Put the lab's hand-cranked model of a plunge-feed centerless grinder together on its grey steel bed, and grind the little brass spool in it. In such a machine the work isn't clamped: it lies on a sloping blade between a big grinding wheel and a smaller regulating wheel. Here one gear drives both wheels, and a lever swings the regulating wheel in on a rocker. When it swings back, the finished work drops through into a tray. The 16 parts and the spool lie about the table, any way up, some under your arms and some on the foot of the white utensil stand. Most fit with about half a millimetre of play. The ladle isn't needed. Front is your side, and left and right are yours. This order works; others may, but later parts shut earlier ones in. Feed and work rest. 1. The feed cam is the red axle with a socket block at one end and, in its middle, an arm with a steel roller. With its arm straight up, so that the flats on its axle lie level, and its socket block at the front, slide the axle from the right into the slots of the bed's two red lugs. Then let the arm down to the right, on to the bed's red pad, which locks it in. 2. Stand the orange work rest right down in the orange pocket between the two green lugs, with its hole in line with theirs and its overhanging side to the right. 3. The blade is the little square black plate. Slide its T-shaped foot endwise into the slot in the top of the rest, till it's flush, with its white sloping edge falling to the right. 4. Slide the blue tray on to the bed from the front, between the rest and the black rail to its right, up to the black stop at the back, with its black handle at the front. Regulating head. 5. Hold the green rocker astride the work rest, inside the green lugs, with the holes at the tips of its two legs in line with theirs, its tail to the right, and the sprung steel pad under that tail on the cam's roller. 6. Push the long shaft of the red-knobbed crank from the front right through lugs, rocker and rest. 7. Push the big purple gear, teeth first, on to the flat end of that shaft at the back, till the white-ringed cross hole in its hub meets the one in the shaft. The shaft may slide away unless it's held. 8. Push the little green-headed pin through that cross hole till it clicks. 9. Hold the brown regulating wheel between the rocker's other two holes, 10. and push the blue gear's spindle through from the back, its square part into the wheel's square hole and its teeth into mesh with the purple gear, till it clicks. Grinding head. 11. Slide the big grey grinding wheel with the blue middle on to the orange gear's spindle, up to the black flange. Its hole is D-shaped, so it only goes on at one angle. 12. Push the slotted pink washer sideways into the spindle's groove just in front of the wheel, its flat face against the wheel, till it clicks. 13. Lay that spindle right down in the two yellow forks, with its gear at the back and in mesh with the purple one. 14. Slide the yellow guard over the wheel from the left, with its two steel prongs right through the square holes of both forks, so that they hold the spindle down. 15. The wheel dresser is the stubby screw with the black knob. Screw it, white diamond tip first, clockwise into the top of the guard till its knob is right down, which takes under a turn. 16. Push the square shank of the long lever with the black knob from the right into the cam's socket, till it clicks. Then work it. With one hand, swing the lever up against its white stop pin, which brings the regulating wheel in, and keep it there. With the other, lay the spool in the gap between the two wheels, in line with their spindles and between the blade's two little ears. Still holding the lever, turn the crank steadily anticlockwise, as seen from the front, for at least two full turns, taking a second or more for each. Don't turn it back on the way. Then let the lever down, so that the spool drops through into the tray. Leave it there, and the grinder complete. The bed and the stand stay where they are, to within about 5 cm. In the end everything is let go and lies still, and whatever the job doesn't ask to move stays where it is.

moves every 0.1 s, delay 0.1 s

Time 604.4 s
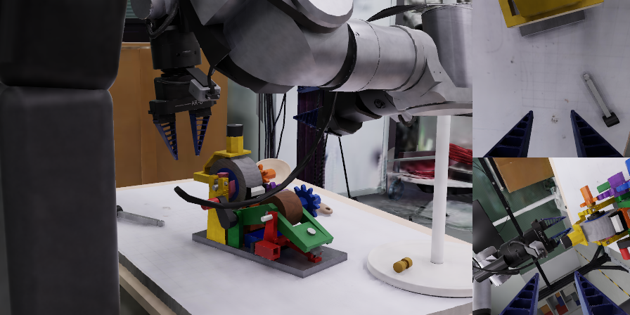C512 R524534507451528583485591461041e512502414 L478566560512599494416507446043e428460596

R498499500503499497500 L492507505499494500500
R498499501504499497500 L491507503499494500500
R499498501505498496500 L490508504499493499500
R499498500505499496500 L487509503498493500500
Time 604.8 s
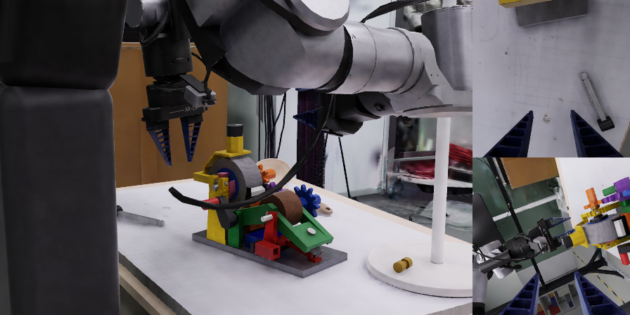C512 R524534507451525584492594467041e511503414 L474570561514599494422507437043e424461596

R499498500505499495500 L488508503498493500500
R498498500505499495500 L489508504499493500500
R499498500504499497500 L491506503499494500500
R499498500504499497500 L491506502499494500500
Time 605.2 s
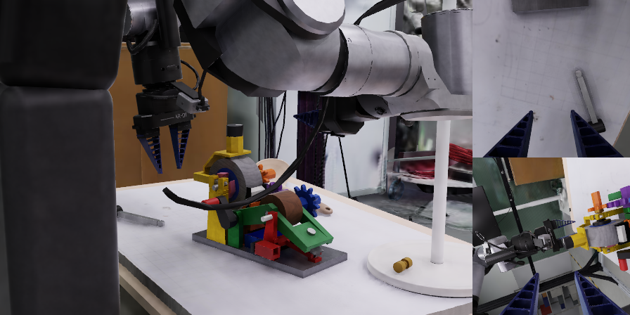C512 R524533507452523584498596472041e510503414 L470573562515599493428506431043e421462596

R499498500504499496500 L489507501499493500500
R498498500505498495500 L488507499499493500500
R498498500505498495500 L488506499499493499500
R499498500505499496500 L488506499498493499500
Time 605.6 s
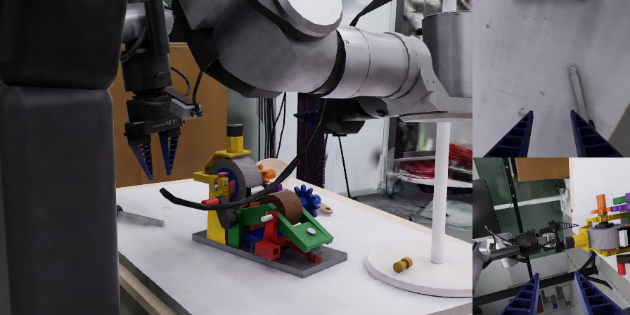C512 R523532507451521585506598479041e509504414 L465577562516598493436505423043e417463595

R499498500504499497500 L491504499498495500500
R499499500503499497500 L492504498499494500500
R499499501504499496500 L492504497499493499500
R498499501505500496500 L490504494498494500500
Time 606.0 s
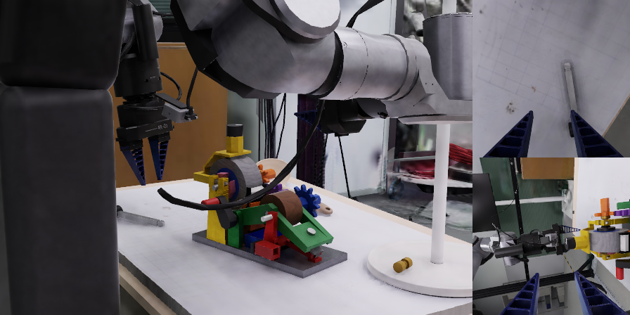C512 R523532506451519585510598484041e509504414 L461579561517598492442503419043e414463594

R498499500504500497500 L492503495499495500500
R499498500503499497500 L493503496499495499500e489505497
R499498500504499497500 L493503495499495500500e489505497
R499498501504499497500 L494503495499495500500
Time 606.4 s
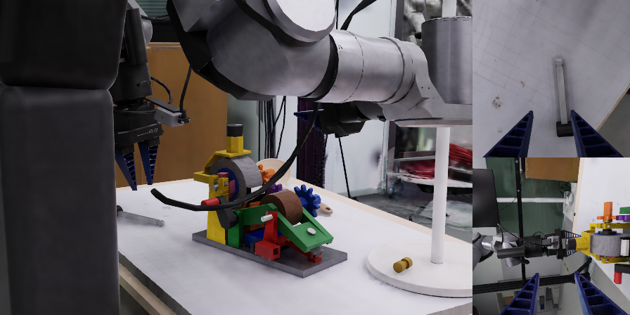C512 R523531506451516586516598490041e508504414 L457581559518598492449502414043e410465593

L497501496
R499499500502500498500 L499503498
R499499500503500497500 L502504498499499499500
R499499500503500498500 L501505499
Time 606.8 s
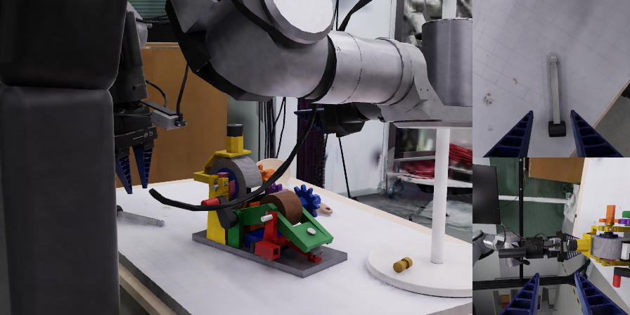C512 R523531506452516586519598493041e508505414 L456582558518598492451502413043e409466593

R499498501502499498500 L501505499499498500500
R499499501502499498500 L501504499
R500499501502500498500 L501504499
R500499501502500498500e502498497 L501504499
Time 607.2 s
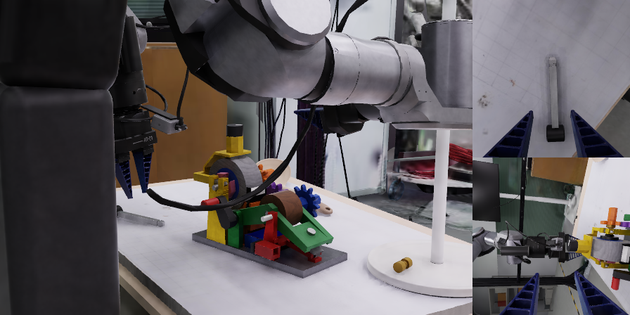C512 R523531506452514586522597496041e507505414 L456584557518598491453501412043e409468592

R499499500503500498500e502498496 L501504499500499500500
R498500499502499498500 L501504499
R499500500502499498500 L500504499500499500500
L500505500
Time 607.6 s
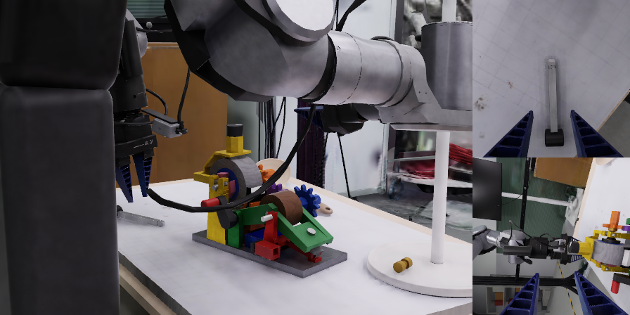C512 R522530506452513587525597500041e508504413 L456586557518598491454501411043e409470592

R500499500502500498500 L500505499500498500500
L501503499
R499498500504500496500
R498497500507499492500 L502499501
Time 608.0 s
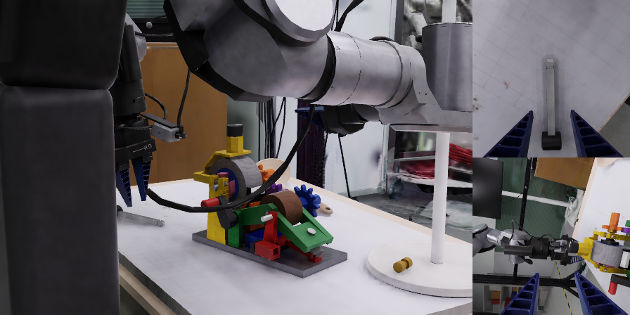C512 R523530506452512587528596502041e507504413 L455587556518598491455500411043e409471591

R498498500505499495500
hold
hold
hold
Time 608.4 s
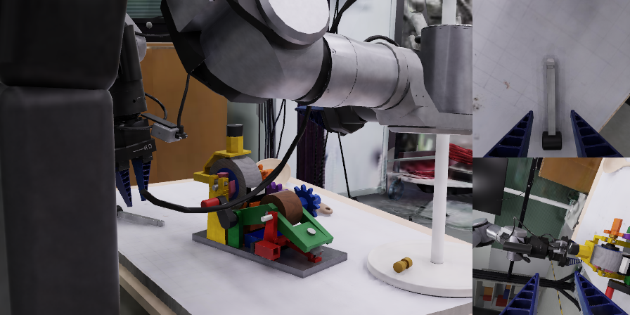C512 R522530505452510587533594507041e507505413 L456587557518598491455501411043e409471591

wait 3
L501503501500500500485
L501507500500500501485
L501508500500500501490
L500507500
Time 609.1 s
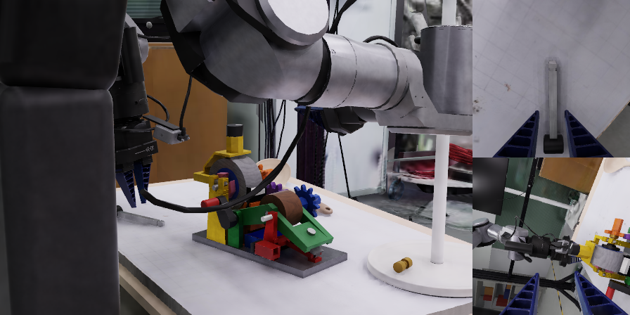C512 R522530505452510587533594507041e507505413 L456589557518598492455500411029e410472591

L499507500
L499506499500500501500
L499505499
L500505499
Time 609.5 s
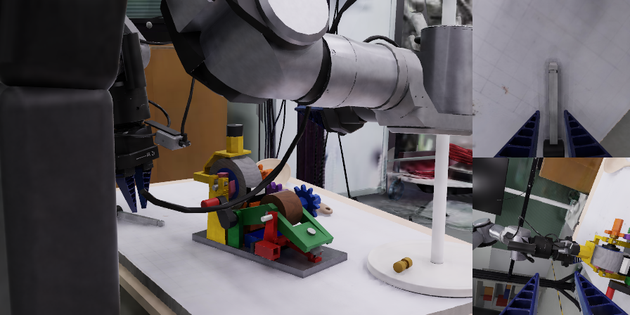C512 R522530505452510587533594507041e507505413 L456591557517598492456500410028e411474590

L500505499
L500505500
L500506500
L500506499
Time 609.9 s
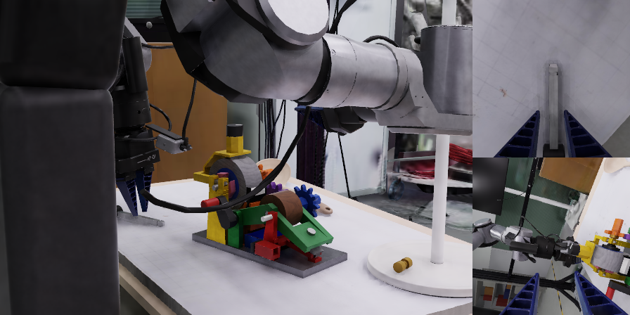C512 R522530506452510587533594507041e507505413 L457593557517598492456500410028e411475590

L500505499
L499505499
L499505499
L499505499
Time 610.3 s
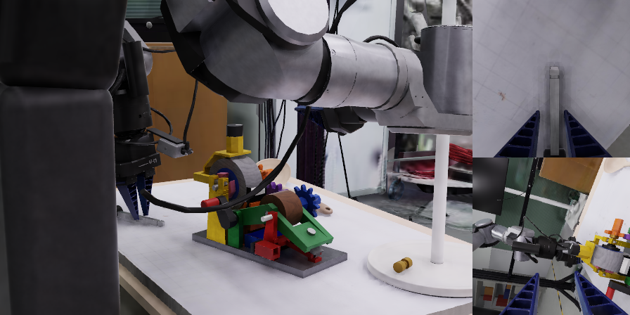C512 R522530506452510587533594507041e507505413 L457594557517598492456500410028e412477589

L499504499
L498503499
L498502499
L498501499
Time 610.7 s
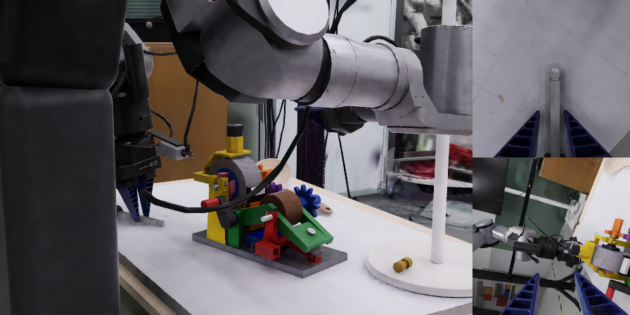C512 R522530506452510587533594507041e507505413 L457595557517598492456500410028e412477589

L498501498
L498501498
L498501498
L498501499
L498501499
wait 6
L500500499500500500471
L500500499500500500471
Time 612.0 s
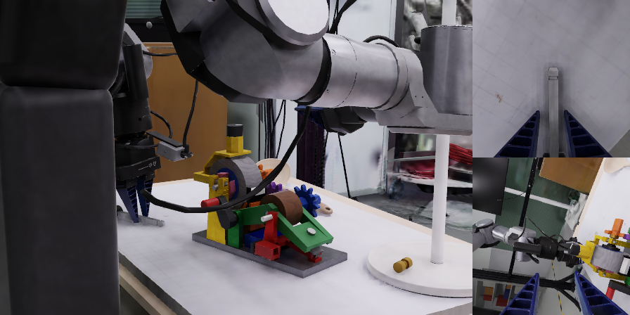C512 R522530506452510587533594507041e507505413 L457595556517598492455500410016e412477589

L500500500500500500484
L500500500500500500491
L500500500500500500491
L500500500500500500491
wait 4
R498500504500500500487 L500494500
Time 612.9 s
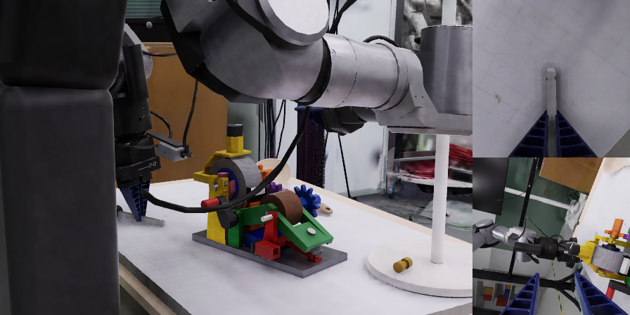C512 R522530506452510587533594507041e506505413 L457595556517598492455500410010e412477589

R496500508500500500487 L500488500499500499491
R495500510500500500492 L501484502
R494499509 L502484502499499499491
R494499509 L503484501499498499491
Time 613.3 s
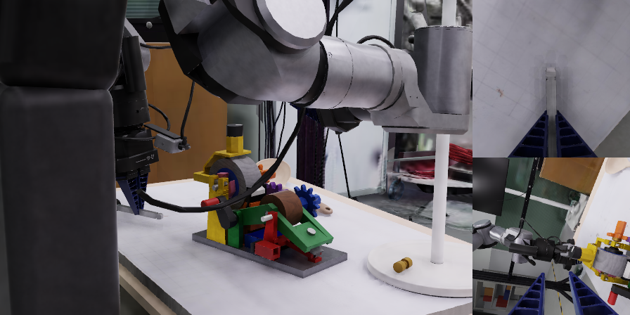C512 R521529509452510587533594508028e506506414 L456590556517598490456499410010e411474590

R495500507 L503487502
R496501506 L504487501498499497491
R496502507 L505485501496497496491
R495502508 L503484500495496497491
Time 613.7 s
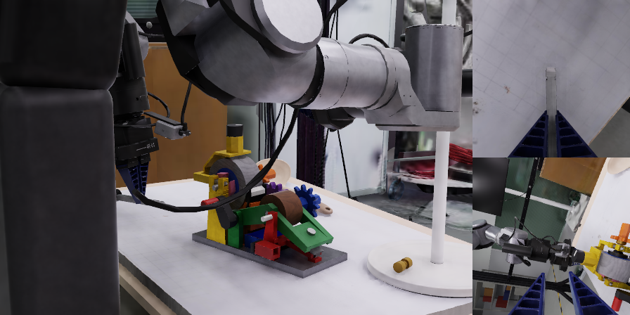C512 R519529511452510587533594508028e505506415 L457586556520597488458497409010e409470592

R495501508 L504484499495497497491
R495501508 L504485500495497496491
R495501507 L504486500496497496491
R497500504 L503486500496497497491
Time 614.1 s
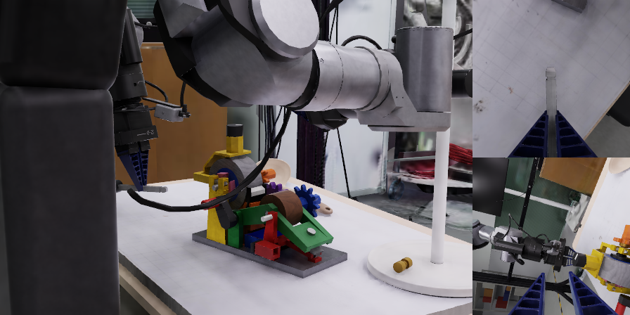C512 R517530514452510587533594508028e504507417 L458580555526595482462493408010e407463593

L504485499495497497491
L505484500495497496491
L505484500495497496491
L504485500495497497491
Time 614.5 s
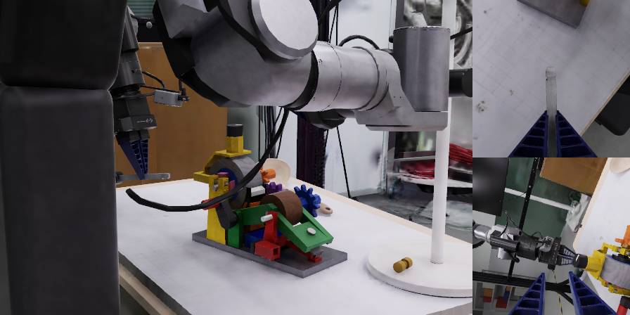C512 R517530515452510587533594508028e504507417 L460574554531592476465488407010e405457594

L503486500496498497491
L504485500496498497491
L504485499495497497491
L505485499495497497491
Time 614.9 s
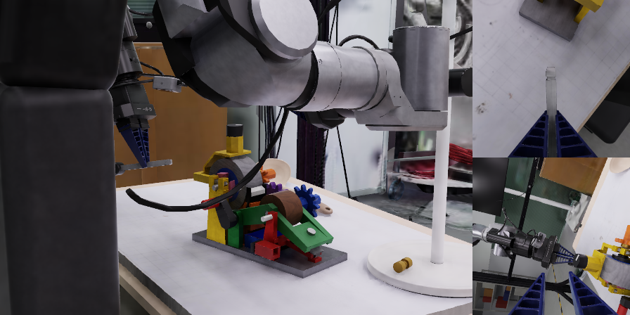C512 R517530515452510587533594508028e504507417 L461568554536589471469482407010e404452594

L504485499495498497491
L504485500495498497491
L504486501495497497491
L504486500495497497491
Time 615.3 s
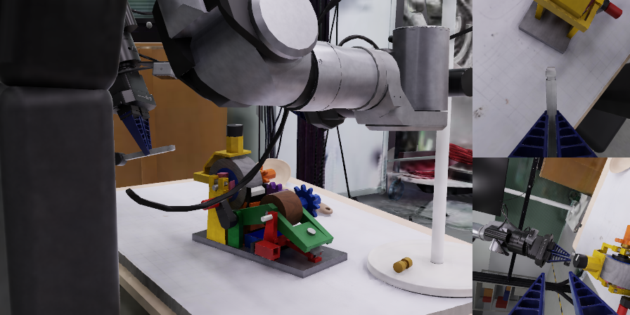C512 R517530515452510587533594508028e504507417 L462562553541584465471476407010e404446594

L504486500495498498491
L504485500495498498491
L506484499497497498491e489492496
L503490501496500498491e475504493
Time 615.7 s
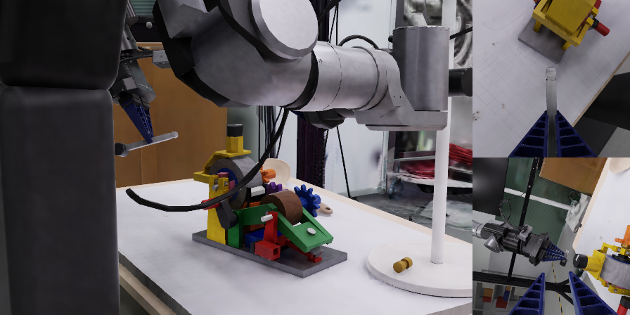C512 R517530515452510587533594508028e504507417 L464557552545581462475471408010e407440595

L503490500495500497491e467510491
L501488500493500498491e461511489
L501484499492499498491e454513486
L501482498491499498491e449516484
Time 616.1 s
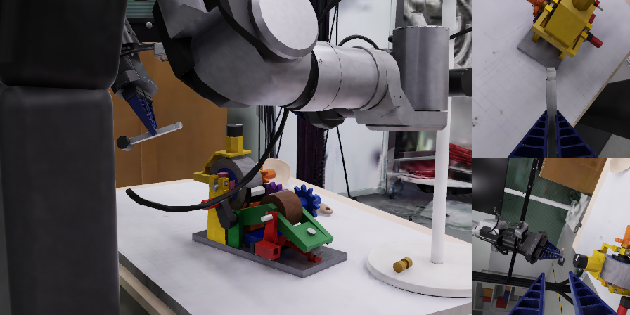C512 R517530515452510587533594508028e504507417 L466553552549577459475467409010e406439594

L500482499492498499491e447518482
L500483501493498499491e448519480
L500482503493497499491e450519480
L501482504493497499491e453519480
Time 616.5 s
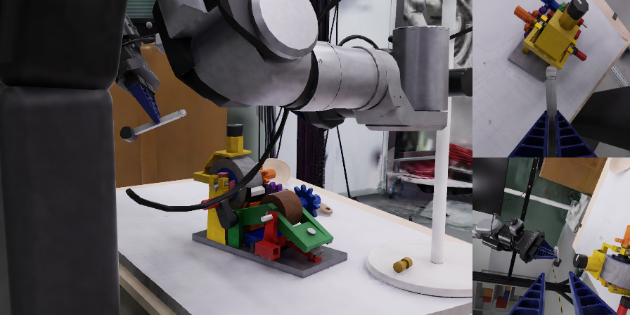C512 R517530515452510587533594508028e504507417 L468548549552571452475459412010e398441592

L502482507494496499491e457518480
L502482512495495499491e463514481
L503483512495495499491e472511484
L506486505495496498491
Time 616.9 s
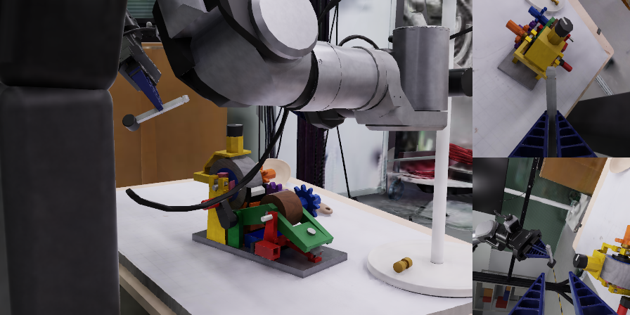C512 R517530515452510587533594508028e504507417 L469541549556564447478450416010e387447587

L509487499494498497491
L508488498495498498491
L510488498495498498491e490516492
L510488496494498498491e489521490
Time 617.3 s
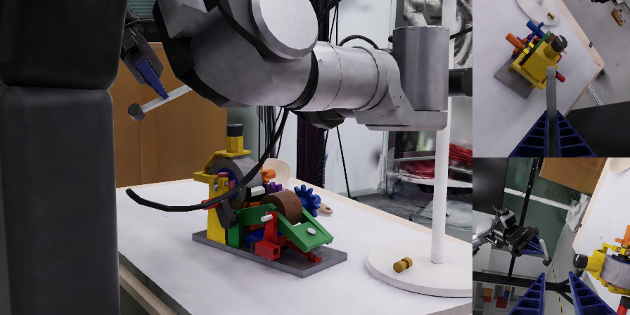C512 R517530515452510587533594508028e504507417 L472537548559558444479445419010e383450584

L512489497494498497491
L512489497495499497491
L512489496494499498491
L511490496494498498491e495521491
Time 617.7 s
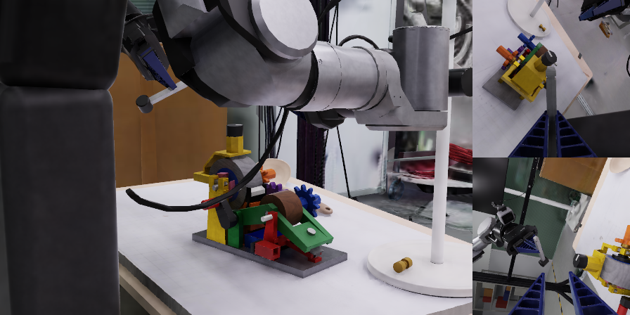C512 R517530515452510587533594508028e504507417 L476532546562551441479438424010e381457581

L512492496494498498491e495526489
L514492496494499497491
L515493496494499497491
L514494495494499498491
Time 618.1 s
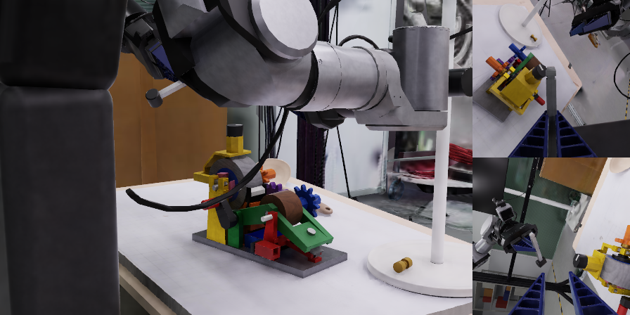C512 R517530515452510587533594508028e504507417 L481529544565543437478431430010e381465579

L513494495494499498491
L512494495494499498491e503518494
L513496494494499499491e504521493
L515496495494499498491
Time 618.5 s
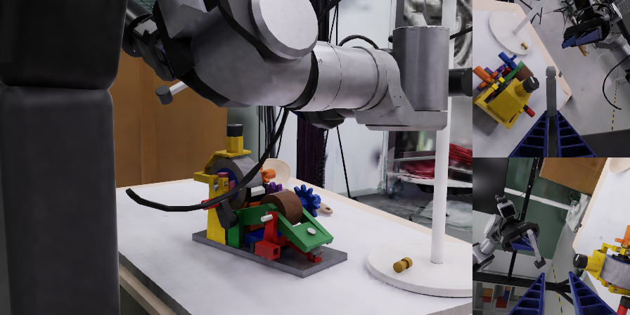C512 R517530515452510587533594508028e504507417 L486527541567536435478426437010e383472577

L515497495494499498491
L514498495494499498491
L514498494493499498491
L513498494494499498491
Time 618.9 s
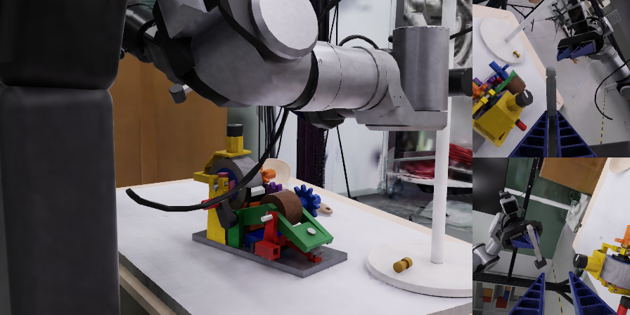C512 R517530515452510587533594508028e504507417 L491527539568529433477422442010e386478576

L514499494494500498491
L514499494494500498491
L514499495494499499491
L514498494493499499491
